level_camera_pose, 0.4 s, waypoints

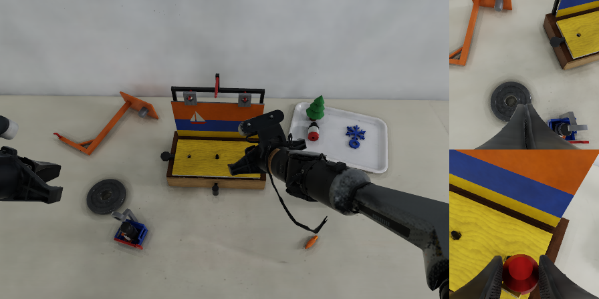R 71 515 364, -24 70 68, 93 -5 37, 29. L -286 392 238, 23 77 60, 93 0 -36, 0. Camera 628, 0 81 58, 100 0 0
R518629341476570568593495537029 L428598309523577560593500464000

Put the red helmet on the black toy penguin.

R488634312483574565591486539023
